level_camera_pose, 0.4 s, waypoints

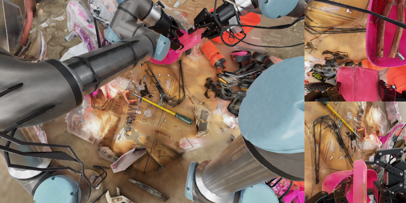R 158 504 513, -71 71 2, -71 -71 1, 50. L 117 540 511, 71 71 -2, 3 0 100, 65. Camera 764, -3 92 39, 100 3 0
R539626378429571502429429501050 L529635378571571498503500600065

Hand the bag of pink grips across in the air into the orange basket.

R539627378429570501430429502009 L529635378571570498503500600026
